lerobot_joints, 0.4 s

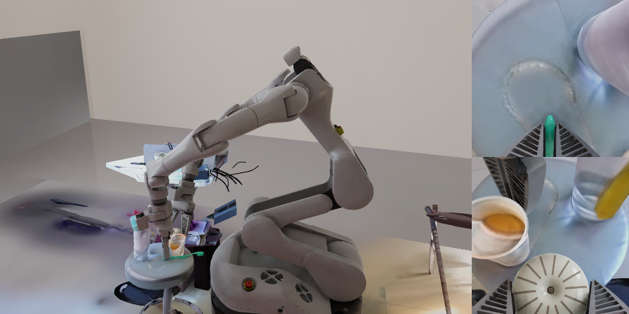R joints 4 -19 -84 -84 51 -53 6, 473 134 45, 17 43 -89, 93 -36 0, 81. L joints -26 44 115 -71 -161 32 49, 472 258 27, -6 -3 -100, 41 -91 0, 9. Base. Camera 23 1668 975, 12 -93 -34, -99 -12 0
{"right_j1.pos": 3.6, "right_j2.pos": -18.7, "right_j3.pos": -83.8, "right_j4.pos": -83.5, "right_j5.pos": 51.2, "right_j6.pos": -52.8, "right_j7.pos": 5.6, "right_grip.pos": 67, "left_j1.pos": -26.4, "left_j2.pos": 44.1, "left_j3.pos": 115.5, "left_j4.pos": -70.9, "left_j5.pos": -161.1, "left_j6.pos": 31.8, "left_j7.pos": 49.0, "left_grip.pos": 8, "forward.pos": 0.0, "left.pos": 0.0, "turn_left.pos": 0.0}

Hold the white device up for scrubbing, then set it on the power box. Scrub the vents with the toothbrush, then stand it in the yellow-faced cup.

{"right_j1.pos": 4.6, "right_j2.pos": -20.1, "right_j3.pos": -81.9, "right_j4.pos": -87.5, "right_j5.pos": 53.1, "right_j6.pos": -56.6, "right_j7.pos": 4.5, "right_grip.pos": 33, "left_j1.pos": -30.2, "left_j2.pos": 49.6, "left_j3.pos": 115.7, "left_j4.pos": -77.9, "left_j5.pos": -161.6, "left_j6.pos": 31.9, "left_j7.pos": 52.8, "left_grip.pos": 0, "forward.pos": 0.0, "left.pos": 0.0, "turn_left.pos": 0.0}
